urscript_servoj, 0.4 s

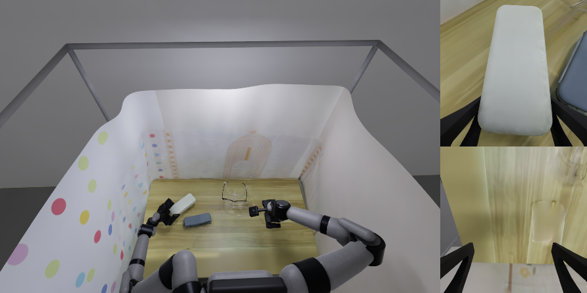R joints -71 67 -85 -127 7 49 -54, 336 -194 233, -1 -1 -100, 100 0 -1, 90. L joints 11 54 2 -99 20 11 -48, 452 317 69, 51 -56 -65, -73 -69 2, 68. Camera -49 69 1277, 64 -2 -77, -3 -100 1
servoj([-1.2402, 1.1650, -1.4767, -2.2091, 0.1163, 0.8550, -0.9383]) # right
rq_move(0) # right
servoj([0.1974, 0.9455, 0.0418, -1.7211, 0.3426, 0.1858, -0.8394]) # left
rq_move(62) # left

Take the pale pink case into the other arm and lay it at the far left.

servoj([-1.2402, 1.1650, -1.4795, -2.2108, 0.1170, 0.8550, -0.9356]) # right
rq_move(1) # right
servoj([0.0596, 0.7311, -0.0190, -1.3594, 0.1792, 0.0166, -0.8736]) # left
rq_move(178) # left
